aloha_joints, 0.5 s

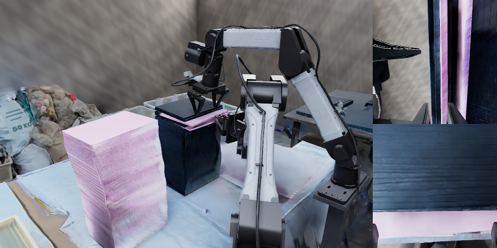R joints 9 126 124 -78 4 9, 462 -172 353, 20 -4 -98, -2 -100 4, 98. L joints -56 138 73 71 -45 94, 410 -179 320, 98 -21 7, 7 -2 -100, 17. Camera -188 589 655, 66 -67 -34, -71 -70 0
[-0.986, 2.413, 1.276, 1.237, -0.777, 1.638, 0.17, 0.154, 2.193, 2.169, -1.354, 0.070, 0.156, 1.00]

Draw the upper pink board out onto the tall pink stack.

[-0.967, 2.420, 1.284, 1.220, -0.777, 1.632, 0.17, 0.138, 2.203, 2.136, -1.342, 0.049, 0.143, 1.00]
